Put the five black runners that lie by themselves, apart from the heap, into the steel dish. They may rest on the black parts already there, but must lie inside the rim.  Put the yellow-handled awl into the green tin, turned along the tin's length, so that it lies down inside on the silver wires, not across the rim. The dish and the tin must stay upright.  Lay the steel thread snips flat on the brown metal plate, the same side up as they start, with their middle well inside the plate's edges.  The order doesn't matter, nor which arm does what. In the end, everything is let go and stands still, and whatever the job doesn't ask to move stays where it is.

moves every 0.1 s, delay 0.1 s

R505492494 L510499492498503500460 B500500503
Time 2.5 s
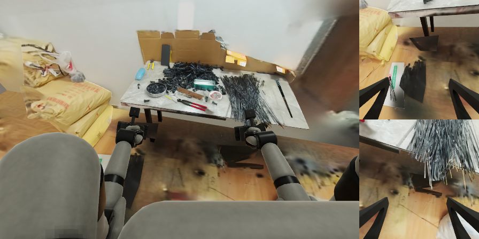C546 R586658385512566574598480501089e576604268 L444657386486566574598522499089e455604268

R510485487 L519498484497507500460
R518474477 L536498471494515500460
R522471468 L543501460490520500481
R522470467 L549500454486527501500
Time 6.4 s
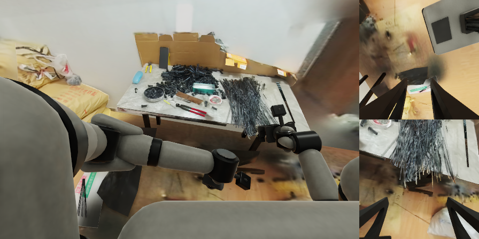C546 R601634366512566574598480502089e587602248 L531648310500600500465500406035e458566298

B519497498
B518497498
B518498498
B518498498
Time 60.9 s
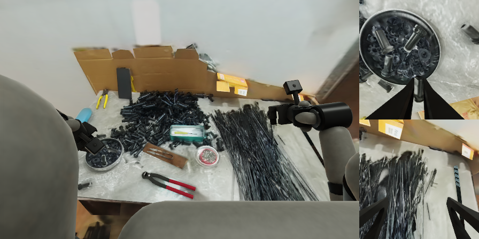C547 R603615365512566574598480502089e594606255 L420639334500600501451501413013e417532266

L505514495499497499490
L497512500
L500509500
L502503501
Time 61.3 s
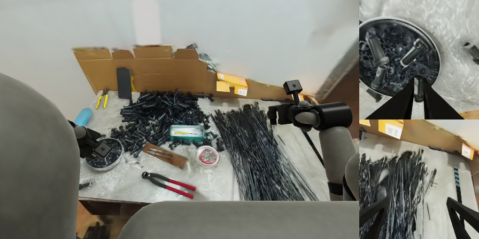C547 R603615365512566574598480502089e594606255 L422645331500600500459500409013e417533266

L500502499
L500501498500500500514
L500500498500500500511
L501500499500500500509
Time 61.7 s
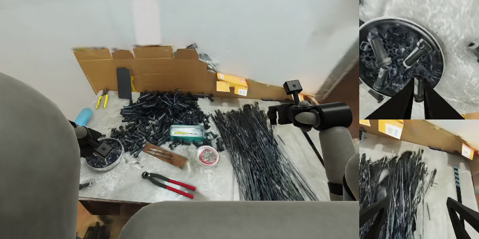C547 R603615365512566574598480502089e594606255 L422645332500600501458501409018e417534267

hold
hold
hold
hold
hold
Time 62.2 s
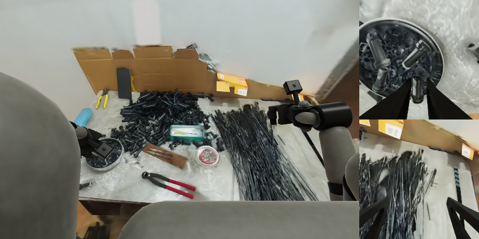C547 R603615365512566574598480502089e594606255 L422646332500600501458501409023e417534267

hold
hold
L500484500
L500468500
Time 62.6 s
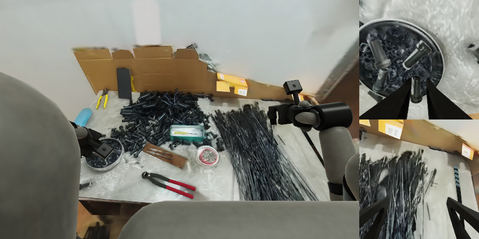C547 R603615365512566574598480502089e594606255 L423645332500600501458501409023e417534267

L494468518500491500511
L489478535500483500511
L490491546500476501507
L497498548499473499500
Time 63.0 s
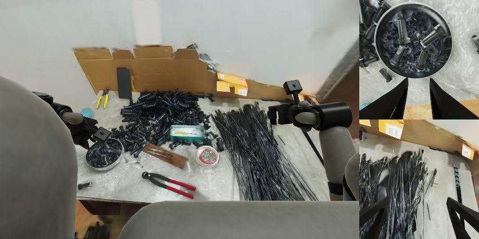C547 R603615365512566574598480502089e594606255 L419636341499600501474501404032e418532268

L498507547499472499500
L498512546499472499500
L502521530498479498500
L505527516498487498500
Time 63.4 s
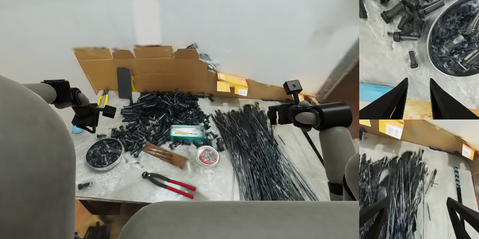C547 R603615365512566574598480502089e594606255 L416637360498600502513502401032e422541280

L505520503498494499500
L502509498
L501498501
L499496502
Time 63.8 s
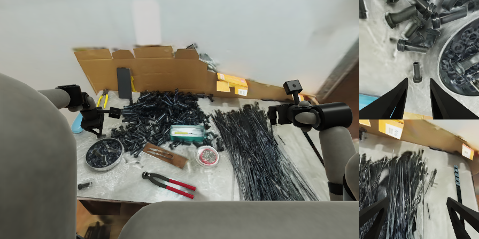C547 R603615365512566574598480502089e594606255 L417645361500600499521500402032e426547285

L499496502
L500497502
L500497502
L500498501
L499498501
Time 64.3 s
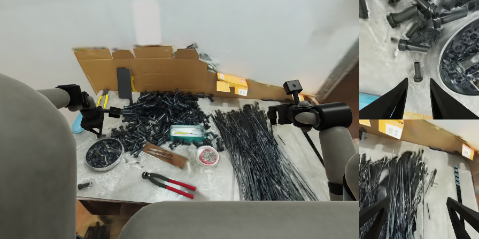C547 R603615365512566574598480502089e594606255 L417644362500600500521500402032e426547285

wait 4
L500507501500499500500
L500513502500498500500
L503515502
L505515500499499499500
L503512501
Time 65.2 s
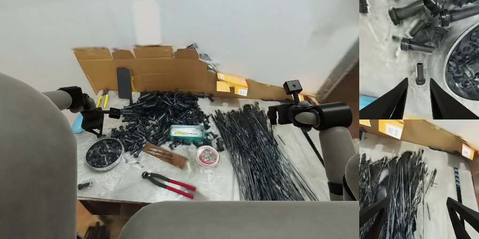C547 R603615365512566574598480502089e594606255 L416647363500600500524500403032e427549286

L502510500
L503510499
L503507499
L502507500
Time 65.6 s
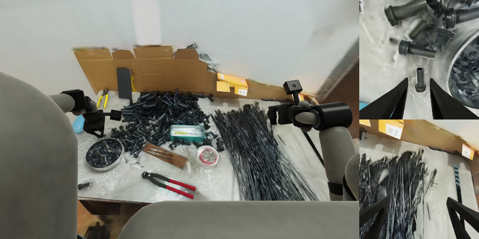C547 R603615365512566574598480502089e594606255 L417651363500600500525500403032e428552287

L502508500
L503508500
L504506499500500500467
L503503500500500500467
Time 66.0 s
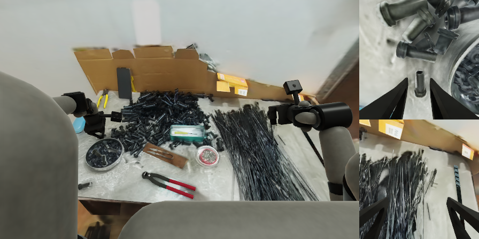C547 R603615365512566574598480502089e594606255 L416653363500600500525500403032e429553288

L502501500500500500481
L503501500500501499488
L502501499500501500488
L502502499500500500488
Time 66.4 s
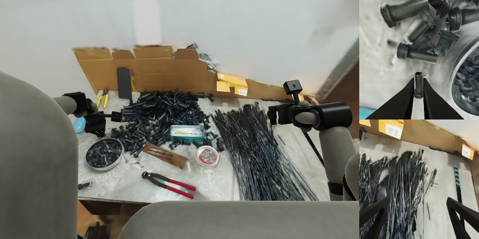C547 R603615365512566574598480502089e594606255 L417653363500600500525500403013e429554288

hold
hold
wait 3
L501489499
L501478499
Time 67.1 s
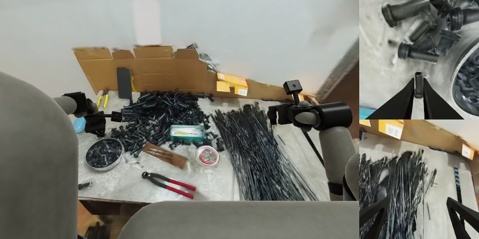C547 R603615365512566574598480502089e594606255 L417653363500600500525500403013e428553287

L499467501
L491458503
L496461483501489501490
L502468462500479500490
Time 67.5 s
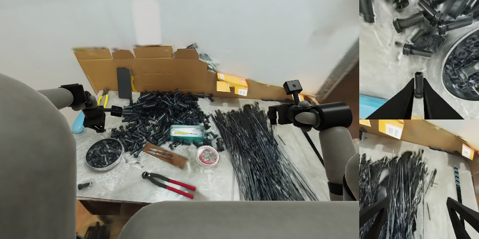C547 R603615365512566574598480502089e594606255 L420643362501600500526500404013e426547284

L501487456500477501490
L496499461500479502490
L497510478500489501490
L497515492500497500490
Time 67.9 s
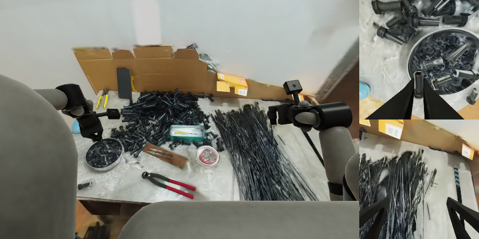C547 R603615365512566574598480502089e594606255 L422640347500600500552500414013e420539276

L495512499
L498507502
L499501504
L497498503
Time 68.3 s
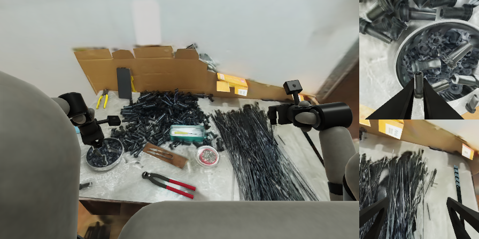C547 R603615365512566574598480502089e594606255 L422646345501600499553499415013e420542276

L497497503501499501514
L497497502500499500511
L497497502500500500509
L497497501
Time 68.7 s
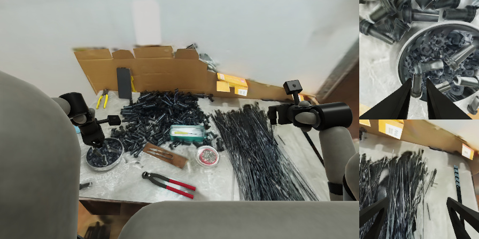C547 R603615365512566574598480502089e594606255 L422646346500600500553500415022e420542277

L498497500
L498497500
L498498500
L499498500
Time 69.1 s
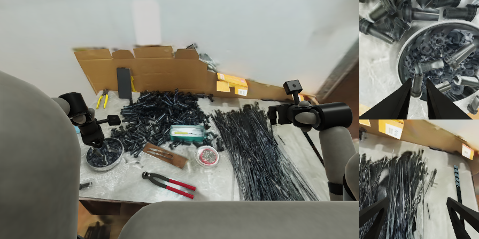C547 R603615365512566574598480502089e594606255 L421646345500600500553500415022e420542277

L499498501
L500498501
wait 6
L500484500
L500469500
L491459499501503500538
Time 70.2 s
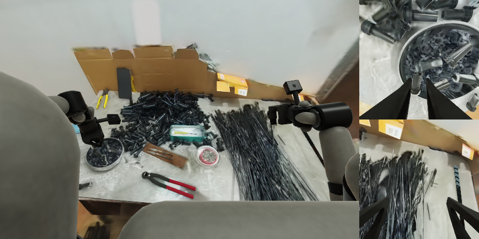C547 R603615365512566574598480502089e594606255 L422643346500600500552500415022e420540276

L482461496501507500538
L468475489500511501525
L459484487500513501506
L460494486499509501500
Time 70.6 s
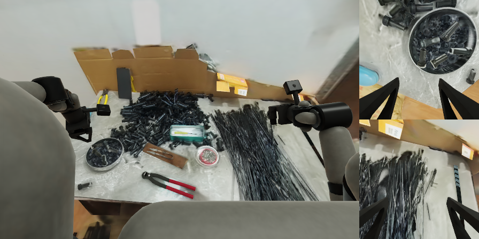C547 R603615365512566574598480502089e594606255 L415630345501600502541501409059e418532270

L465499486499504501500
L484502491
L495501496
hold
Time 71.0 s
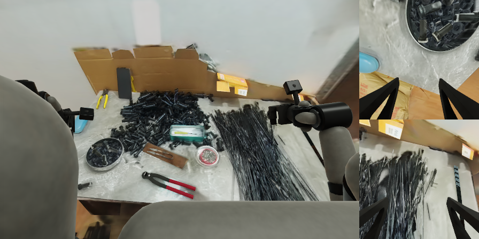C547 R603615365512566574598480502089e594606255 L404629341500600501535501406059e417530266

hold
hold
hold
hold
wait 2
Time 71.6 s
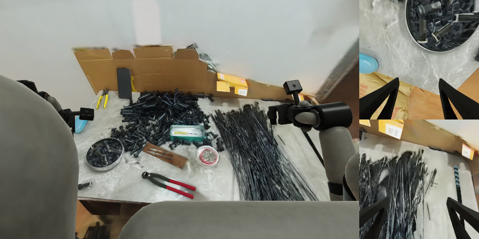C547 R603615365512566574598480502089e594606255 L404629341500600501535501406059e417530266

hold
hold
hold
hold
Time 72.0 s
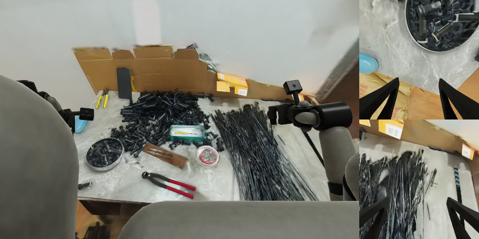C547 R603615365512566574598480502089e594606255 L404629341500600501535501406059e417530266

hold
hold
hold
hold
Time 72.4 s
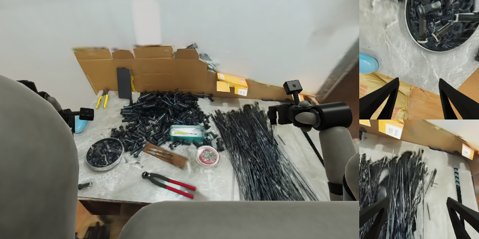C547 R603615365512566574598480502089e594606255 L404629341500600501535500406059e417530266

hold
hold
hold
hold
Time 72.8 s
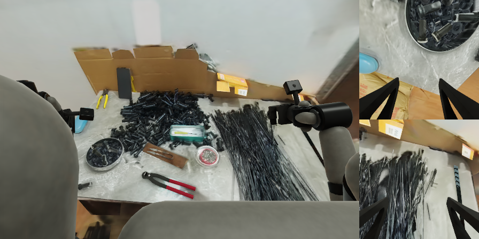C547 R603615365512566574598480502089e594606255 L404629341500600501535500406059e417530266

done
